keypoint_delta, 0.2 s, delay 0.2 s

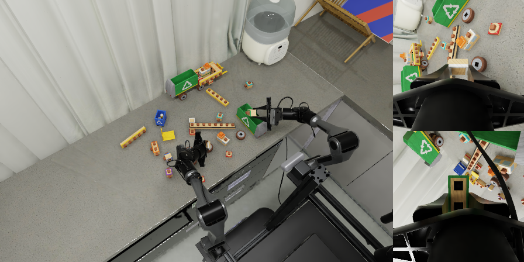R 291 1116 793, -93 32 18, 6 63 -78, 31. L 43 1148 626, 39 58 71, 12 73 -67, 30. Camera 1302, 0 85 52, 100 0 0

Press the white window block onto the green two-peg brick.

R533503532515520512506481559 L491500519487484518502527476
